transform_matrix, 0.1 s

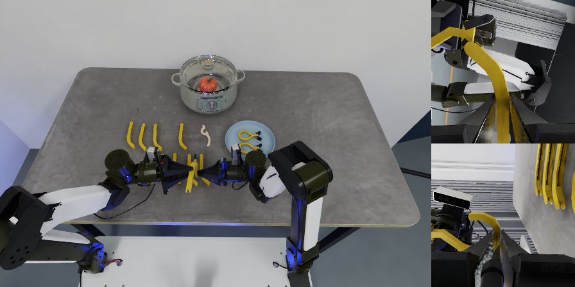R 249 -6 107, 3 100 -5, -1 -5 -100, 5. L 196 20 218, 5 -100 3, 24 4 97, 12. Camera -151 -42 852, 57 -1 -82, 0 -100 2
right matrix: 1.000 -0.011 0.029 0.249 -0.030 -0.051 0.998 -0.006 -0.010 -0.999 -0.052 0.107; gripper: 0.005
left matrix: 0.968 0.245 0.045 0.196 0.036 0.044 -0.998 0.020 -0.247 0.969 0.034 0.218; gripper: 0.012

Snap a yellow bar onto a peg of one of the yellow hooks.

right matrix: 1.000 -0.007 0.017 0.249 -0.017 -0.050 0.999 -0.006 -0.006 -0.999 -0.050 0.107; gripper: 0.000
left matrix: 0.957 0.281 0.065 0.200 0.059 0.031 -0.998 0.020 -0.282 0.959 0.013 0.211; gripper: 0.000
